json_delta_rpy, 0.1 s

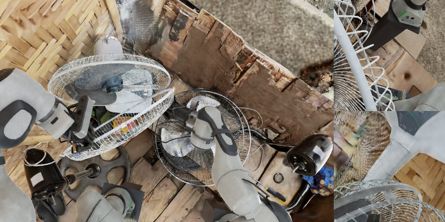R 526 203 254, 25 92 -30, -79 2 -61, 0. L 287 342 616, -35 -51 -79, -85 -18 49, 3. Camera 330 120 1469, 14 3 -99, 22 -98 0

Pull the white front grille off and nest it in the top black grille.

{"right": {"grip": 0.01}, "left": {"position": {"x": 0.2, "y": 0.5, "z": -0.3}, "grip": 0.00}}
